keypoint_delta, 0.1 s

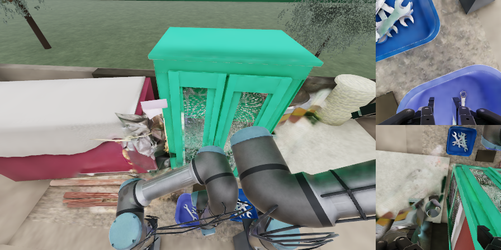R 592 331 351, 1 87 49, -100 2 -1, 88. L 178 1199 284, 1 100 -4, -45 -4 -89, 30. Camera 1327, 0 73 68, 100 0 0

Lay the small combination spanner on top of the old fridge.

R500500500505500500496500500 L450514457497501506505498512
